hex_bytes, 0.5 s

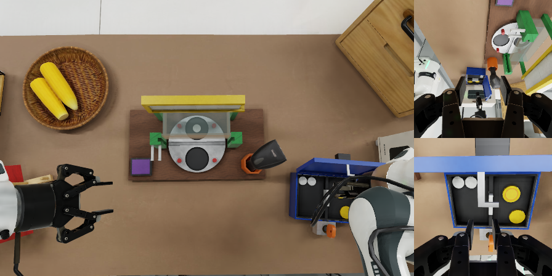R 349 712 -54, -8 98 -17, 99 7 -9, 28. L -213 559 -50, 60 80 4, -6 0 100, 53. Camera 870, -1 99 13, 100 1 0

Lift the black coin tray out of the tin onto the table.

7B780D92A7FA8BA7FCAE180080080080080080063A
